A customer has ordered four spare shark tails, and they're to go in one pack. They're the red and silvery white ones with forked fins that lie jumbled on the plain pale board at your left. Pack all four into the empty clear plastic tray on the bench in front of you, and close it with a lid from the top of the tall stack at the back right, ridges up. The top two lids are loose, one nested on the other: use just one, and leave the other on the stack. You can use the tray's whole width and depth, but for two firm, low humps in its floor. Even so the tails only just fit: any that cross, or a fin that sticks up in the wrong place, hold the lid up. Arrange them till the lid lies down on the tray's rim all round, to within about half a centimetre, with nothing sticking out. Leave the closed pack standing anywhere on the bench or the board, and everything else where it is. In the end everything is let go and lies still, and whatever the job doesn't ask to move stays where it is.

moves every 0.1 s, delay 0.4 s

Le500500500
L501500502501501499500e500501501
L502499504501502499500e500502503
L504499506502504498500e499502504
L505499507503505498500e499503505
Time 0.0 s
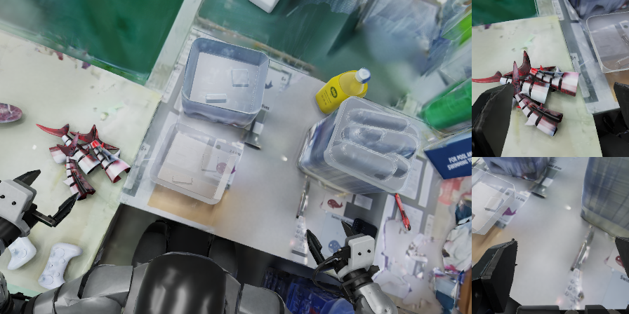C576 R573661243481560577598504520080e572654177 L433662265543552574587500450080e419659200

L507498509504506498500e499504507
L508498511504507498500e499505509
L509498512504509497500e499504510
L511498514505510497500e499505511
L512498515506511497500e499505512
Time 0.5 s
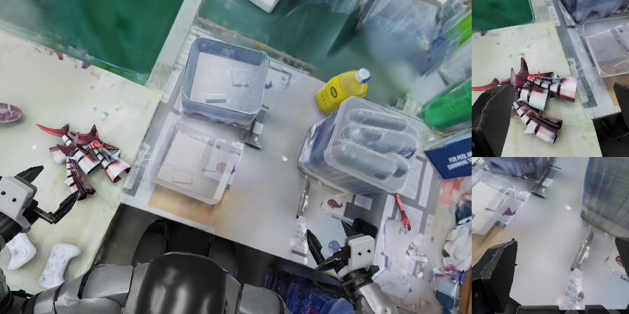C576 R573661243481560577598504520080e572654177 L435662268548548573584499446080e419660202

L514498515506512498500e499505514
L515499516506512498500e499505515
L516499516506513498500e500505516
L518500516507514499500e500504517
L519500516507515500500e500503518
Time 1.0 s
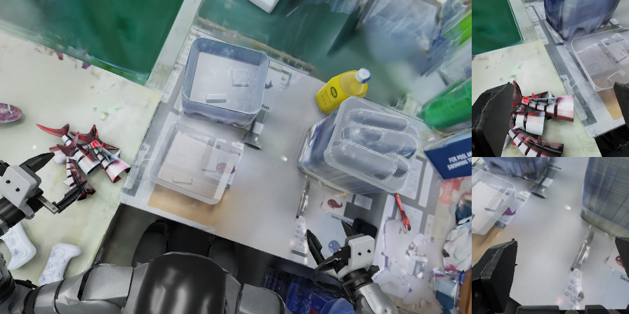C576 R573661243481560577598504520080e572654177 L440660274561539569575499434080e418663207

L521501516508516501500e501503519
L522502515508516502500e501502519
L523504514508516503500e502501519
L524504512508517504500e502500520
L525505511508517505500e503499521
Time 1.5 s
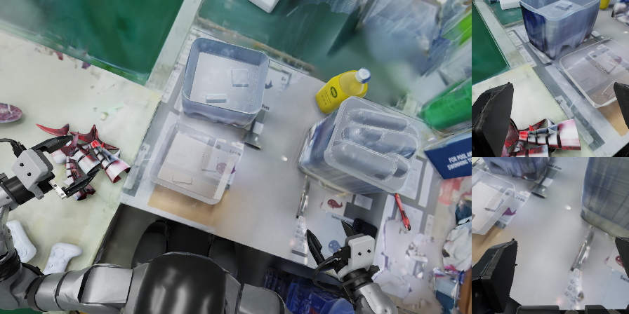C576 R573661243481560577598504520080e572654177 L448660282575529559560505420080e419665214

L525507510508518506500e503498521
L525509508509518508500e503496520
L524511507509518509500e504495519
L523513504509518510500e504494519
L522514503509519512500e504493519
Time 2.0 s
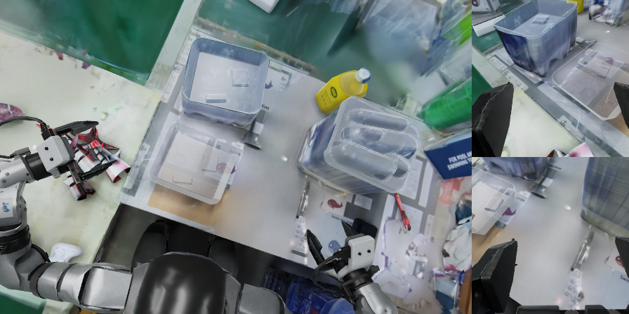C576 R573661243481560577598504520080e572654177 L458661288587526542539517409080e420666223

L520515501509519513500e504492518
L517517499509519514500e504491517
L513519497509519515500e504490515
L510520496509519516500e504489514
L506521496509518517500e504488513
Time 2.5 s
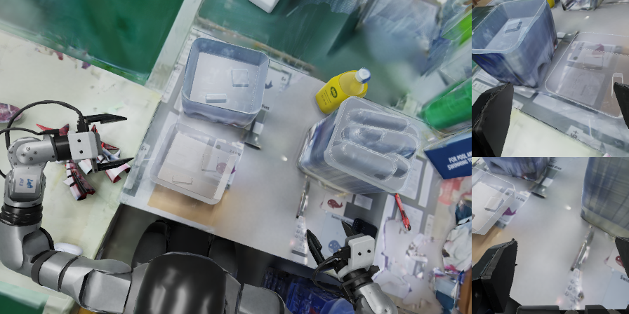C576 R573661243482560577598504520080e572654177 L469667291591536522510532406080e421664232

L502522495509518518500e504488512
L497522494508518518500e504488511
L492521493508518519500e504487510
L487520493507518519500e503487508
L484519493506517519500e503487507
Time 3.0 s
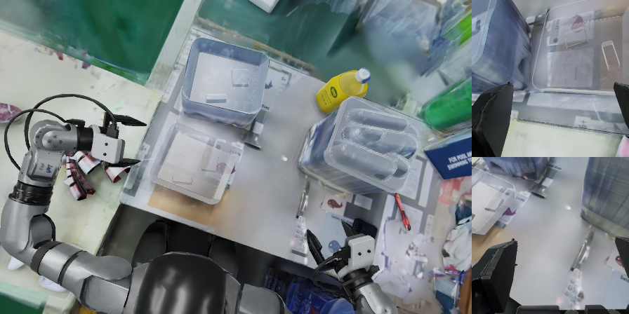C576 R573661243482560577598504520080e572654177 L473677290583556503476541412080e423660239

L480519493505516519500e503487506
L476517492504516519500e502487505
L473515492504515519500e502487504
L470513492503515518500e502488503
L468511492502514518500e502488502
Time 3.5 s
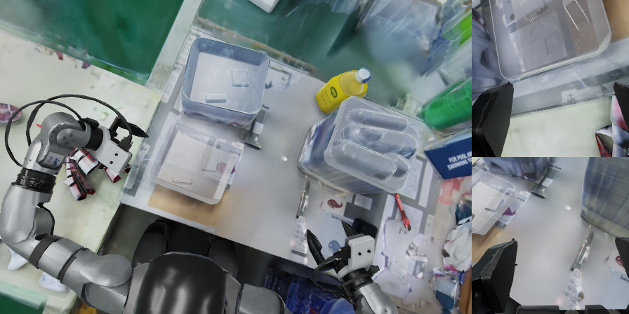C576 R573661243482560577598504520080e572654177 L468688287562578490443535426080e425654243

L467508492501513517500e501489501
L466506491501511517500e501489500
L467504491500511515500e500490499
L468502492500510514500e501491499
L469500492499509513500e501492500
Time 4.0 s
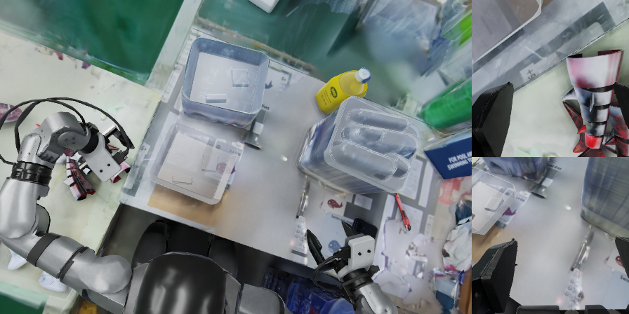C576 R573661243482560577598504520080e572654177 L455695283534592481421517441080e426649244

L470499491499508513500e500492499
L472498492499508512500e500492499
L475497492498507510500e500494499
L478497493498506509500e500495499
L481496494499505507500e500495498
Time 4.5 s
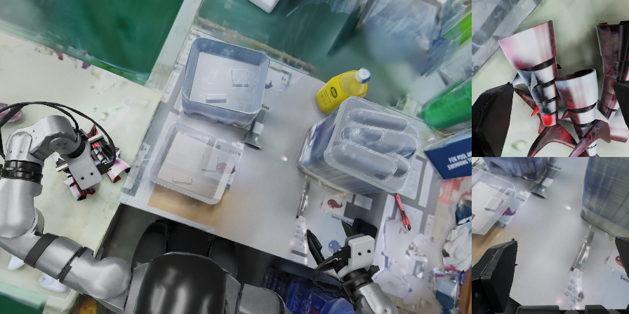C576 R573661243482560577598504520080e572654177 L440697278510597477412497453080e426646244

L484495496500504506500e500495498
L487495497500503505500e500496499
L491496498500502503500e500497499
L495496500e500498500
L498497501e500499500
